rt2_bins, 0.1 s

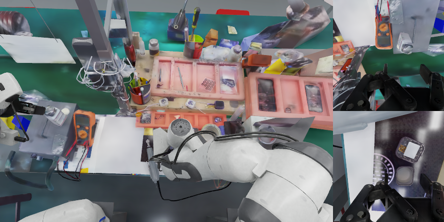R 324 -13 15, 0 0 -100, 100 8 0, 65. L 356 487 384, 31 -5 -95, 16 99 1, 67. Camera 74 35 1075, 39 0 -92, 4 -100 2

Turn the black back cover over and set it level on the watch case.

0 128 128 128 128 128 128 185 128 128 128 128 128 128 58
